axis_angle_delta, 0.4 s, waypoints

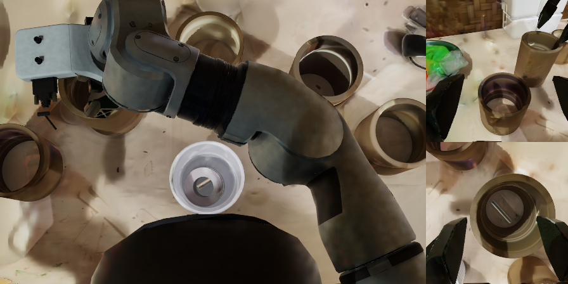R 284 135 151, -2 42 -91, 100 2 -1, 61. L 157 283 181, 91 -33 -25, -34 -94 2, 82. Camera 112 6 710, 17 -1 -99, -6 -100 0

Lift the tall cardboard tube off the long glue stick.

right position: -0.9 0.3 -0.4; rotation: 1.00 -0.03 0.08 1.7; gripper: 3.8
left position: 0.0 0.0 0.0
